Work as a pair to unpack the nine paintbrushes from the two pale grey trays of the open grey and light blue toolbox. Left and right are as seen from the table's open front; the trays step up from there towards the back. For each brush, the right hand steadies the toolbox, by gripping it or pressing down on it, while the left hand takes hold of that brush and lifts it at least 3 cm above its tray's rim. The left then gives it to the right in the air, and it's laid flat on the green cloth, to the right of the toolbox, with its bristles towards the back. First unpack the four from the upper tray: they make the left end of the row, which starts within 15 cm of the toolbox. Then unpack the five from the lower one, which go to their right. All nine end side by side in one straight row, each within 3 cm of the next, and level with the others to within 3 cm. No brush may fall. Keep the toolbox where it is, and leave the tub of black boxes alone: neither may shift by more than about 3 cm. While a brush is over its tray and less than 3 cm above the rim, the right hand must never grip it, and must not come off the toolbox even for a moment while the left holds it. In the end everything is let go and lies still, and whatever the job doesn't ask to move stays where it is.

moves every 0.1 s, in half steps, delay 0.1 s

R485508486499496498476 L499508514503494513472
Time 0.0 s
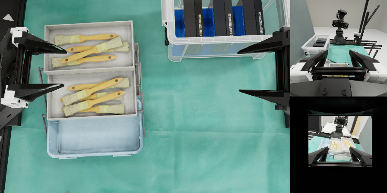C579 R541624286400502497497482598064 L458625289600498500500494400064

R471516473500490497476 L497516527506490524472
R455522455499486493485 L497512532508488533483
R445522444498482489500 L498500531508490536500
R456510453496486493500 L500492521507494526500
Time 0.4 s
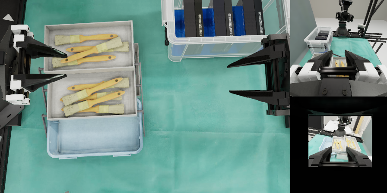C579 R535630281401508491490484598041 L457630293598519505506497400037

R455510455497488487500 L500492518508496525500
R448512450494488481500 L500494521508496527500
R451514450496486480500 L500494521507494526500
R449516449494488476500 L500494521505494527500
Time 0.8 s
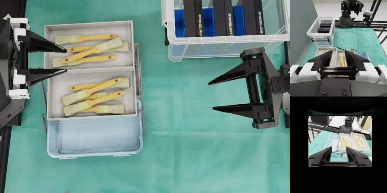C579 R527635274403519484482489598041 L456632296593536509509502400037

R445518447497490473500 L500496521505496530500
R455512452497490479500 L500494518504496526500
R455514452497492476500 L500492521503496527500
R448518450498494470500 L499494523502496533500
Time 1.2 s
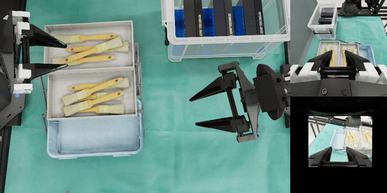C579 R520640268408533481477494597041 L456634298586551511510505401037

R459510456499496477500 L500494521503496524500
R458512455499496474500 L499494523503498527500
R451516453499500469500 L500494524502500533500
R463508461499500477500 L500492521501498526500
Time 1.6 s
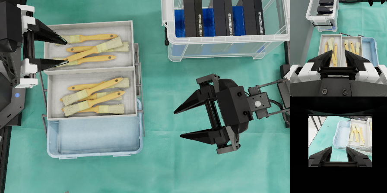C579 R511646261417553480476500597041 L455636302571569512509508401037

R463508461501500477500 L500494521500498527500
R456512462503502473500 L499494523499500533500
R450520456502504466500 L498498528498500540500
R453520456505506463500 L497498530496500541500
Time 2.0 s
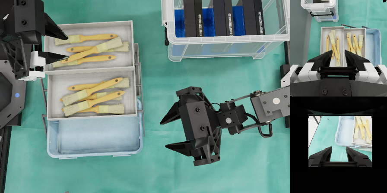C579 R505651257427566482479503598041 L455638305557581511508508401037

R457518460505508463500 L497498530495500542500
R460514463508510466500 L497496527493502541500
R473500473504506480500 L499492520496502525500
R477496477504508483500 L499490520496500522500
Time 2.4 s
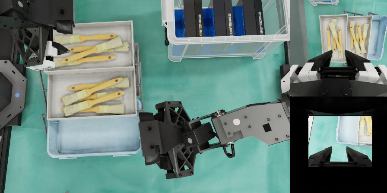C579 R498659252444582489486503599041 L454641309533594507505506400037

R477496480505508482500 L499490517494502521500
R477494480507508483500 L497492518494502521500
R483492480505504490500 L499490520496500517500
R485488483502504496500 L499490517496500511500
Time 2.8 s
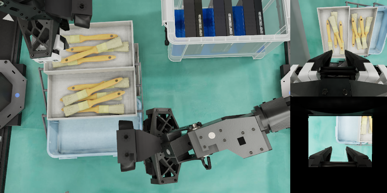C579 R494664251456590497494501600041 L453642312516599503504502400037

R488486486 L500490516497500508500
R488484486500500500500 L500490516498500507500
R488484486501500502500 L499488514498500507500
R487484488501502502500 L499488514497498505500
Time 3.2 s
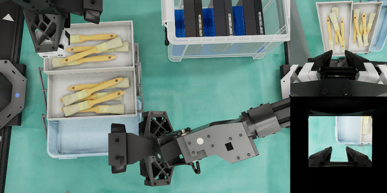C579 R493666250459591498496500600041 L453643313509600500504500400037

R488480486 L499486511
R491474487 L499486508
R495470486 L501484504
R497470487 L501482504
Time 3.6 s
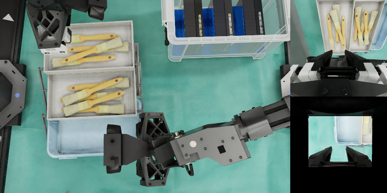C579 R491668250461592500498499600041 L453644315506600499505498400037

R498468486498496504500 L501482504
R498468486498496504500 L503482503
R498472489500498506500 L503486503
R499480496 L501488502
